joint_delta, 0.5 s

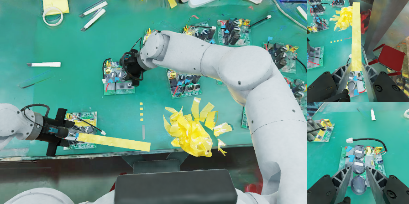R joints -21 -86 -32 -47 64 4 33, 439 120 46, 0 61 -79, 100 0 0, 30. L joints 159 -8 -122 -114 -14 -10 -55, 195 253 140, -9 -55 -83, -98 21 -3, 26. Camera 95 19 898, 26 -1 -97, -5 -100 0

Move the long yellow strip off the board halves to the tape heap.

R500500500500500500500470 L533743548501314457625495
